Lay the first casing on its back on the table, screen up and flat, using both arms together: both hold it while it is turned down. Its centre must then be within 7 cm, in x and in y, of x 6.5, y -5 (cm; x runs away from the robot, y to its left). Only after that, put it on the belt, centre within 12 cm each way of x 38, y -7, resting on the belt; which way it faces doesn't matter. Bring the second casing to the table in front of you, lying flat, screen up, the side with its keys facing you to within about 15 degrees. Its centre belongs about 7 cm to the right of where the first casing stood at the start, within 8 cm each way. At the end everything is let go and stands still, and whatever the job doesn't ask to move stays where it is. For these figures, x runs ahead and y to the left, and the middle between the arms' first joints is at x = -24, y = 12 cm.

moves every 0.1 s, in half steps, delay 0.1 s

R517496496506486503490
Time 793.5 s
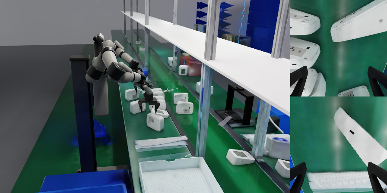C520 R507678647500600499599500513089e461589586 L496676739502600502401502485089e435589785

R533492492511472508489
R549490480513468508493
R549490478513468506500
R545494482513468508500
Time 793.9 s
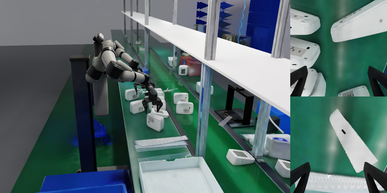C520 R516675646494599509592502538078e460588585 L496676739502600502401502485090e435589785

R539500483513468510500
R538504485515468512500e519510507
R538504491515468512500
R537502497515470510500
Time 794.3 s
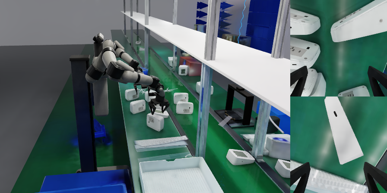C520 R522677641485598515583505556078e462589585 L496676739502600502401502485090e435589785

R536496501513474506500
R522504499511478508500
R508508501505488507500
R508506503505490505500
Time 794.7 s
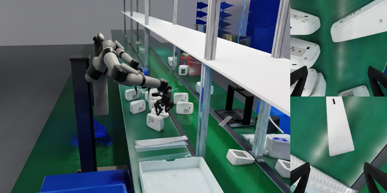C520 R528677640479596519573503568078e467593587 L496676739502600502401502485090e435589785

R512500502506490503500
R514502498506490503500
R508504499505490505500
R508504503505492505500
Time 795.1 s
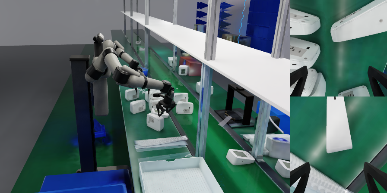C520 R530677640477595520568501573078e469596588 L496676739502600502401502485090e435589785

R510502501506492503500
R510502501506492503500
R506500501504494503500
hold
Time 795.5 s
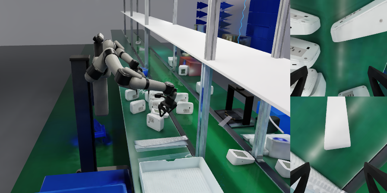C520 R532677640474594521565500576078e471599589 L496676739502600502401502485090e435589785

R499498504
hold
hold
hold
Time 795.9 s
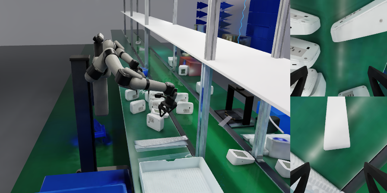C520 R532677640474594521564500577078e471599590 L496676739502600502401502485090e435589785

hold
hold
R488516513500500500494
R477530521500498500494
R475532523
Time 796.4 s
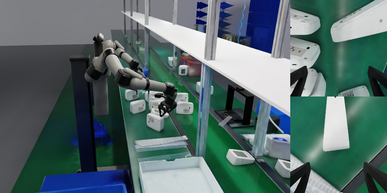C520 R530679643474594522564500577072e471600590 L496676739502600502401502485090e435589785

R482532512
R493526507
R493524507
R491522509
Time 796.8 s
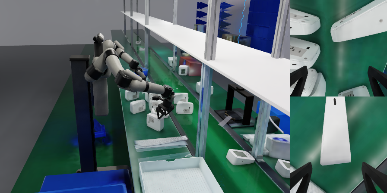C520 R528684644473594522563500577072e471602590 L496676739502600502401502485090e435589785

R495516507
R497512506498498500500
R497512504
R496514503
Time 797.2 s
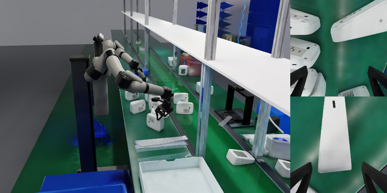C520 R527686646473594522563500578072e472603590 L496676739502600502401502485090e435589785

R494516499
R496516499500498500500
R500510502
R500506500500500498494
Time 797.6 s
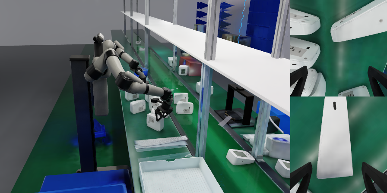C520 R526689646472594521562501578072e472604590 L496676739502600502401502485090e435589785

R502502498498500498494
R503500496498500498488
R503500496498500498488
R503500496498500498488
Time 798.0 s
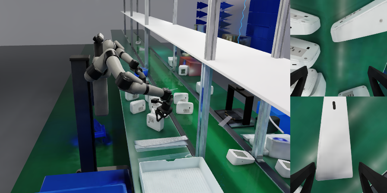C520 R526689646472594521562501578056e472604591 L496676739502600502401502485090e435589785

R500500500500500498488
R500500502500500498488
R500500502500500500488
R500500500500500500494
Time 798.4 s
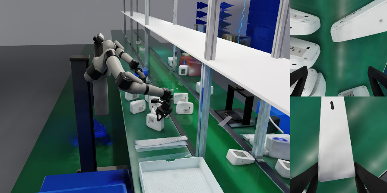C520 R526689646473594521562500579049e472604590 L496676739502600502401502485089e435589785

R498502498500500500494
R498502498500500500494
R500500500500500500504
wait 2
R502496500500504500500 L508494471490496497500
R504490501500508500500 L514486441479492493500
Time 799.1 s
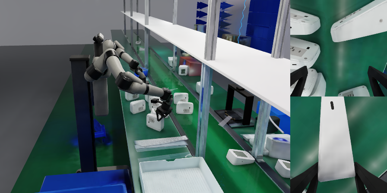C520 R526689646473594521563500578049e472604590 L497675736504600498402504482089e436591785

R506488503500510500500 L515486431477492493500
R510488503500510500500 L509494431476492495490e523512495
R516486504500510500500 L513494429475490493490e525512493
R516488504502508498500 L521488436479490491500
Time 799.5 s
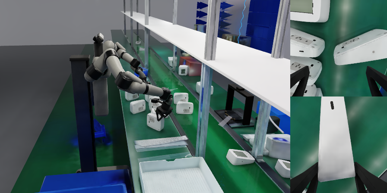C520 R527688646474594522567502574049e472603590 L499674723508598483403504476078e439594785

R516490504502508498500 L527490435479490491496
R518490504502510498500 L518500428474490495500
R518488504500510500500 L513502431476492495500e525522491
R520488505500510498500 L515504431476492495495e526518487
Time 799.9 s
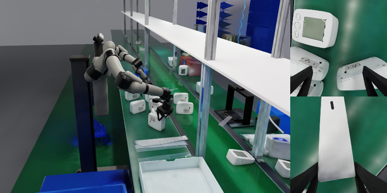C520 R528688646475594523571502570049e472603590 L504673711516594469405505469074e444600784

R522488505500510498500 L527500431477492491495
R519488507502508498500 L531498435477492491500
R521488509502510498500 L519508432476492495495
R523490507502510498500 L525512433475488493495e524542483
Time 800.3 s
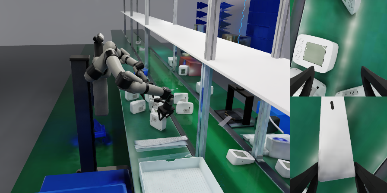C520 R530688646476594524575502566049e472603591 L509673698523587457407506463067e448607781

R521490507502510498500 L523512434476490495500e523536481
R519492507502510498500 L522516438476492495495
R517494506502510498500 L530512437477490491495
R517494508502508498500 L524518441478490495500
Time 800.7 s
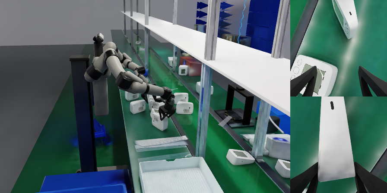C520 R533688647478594526579501561049e472604591 L514676686531578445411504455058e452615778

R515492506 L515510462486494496500
R511494506502504500500 L516506472488496496494
R511494506502506500500 L518508474489496494494e506518489
R509496505502506500500 L518512474489494494500e506522487
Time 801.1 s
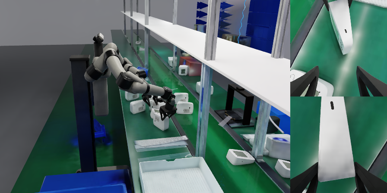C520 R534689647479594526581501559049e473604591 L517677679535571439412501452051e453623775

R509496505 L511510477492496497500
R509496505502504498500 L509508481494498497500
R507496505 L508506485494498497500
R507496505 L508506489494498497500
